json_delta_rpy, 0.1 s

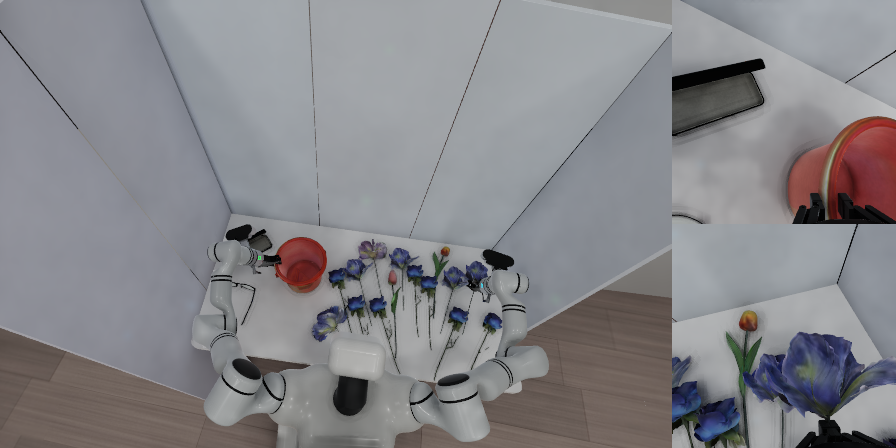R 425 -468 134, 33 -5 -94, -31 -95 -6, 1. L 473 271 157, 35 -31 -89, 16 -91 38, 21. Camera -92 32 1361, 53 2 -85, 5 -100 1

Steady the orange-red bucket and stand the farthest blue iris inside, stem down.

{"right": {"position": {"x": 22.5, "y": 32.7, "z": 8.2}, "rotation": {"roll": 1.3, "pitch": -3.4, "yaw": 4.2}, "grip": 0.00}, "left": {"grip": 0.00}}
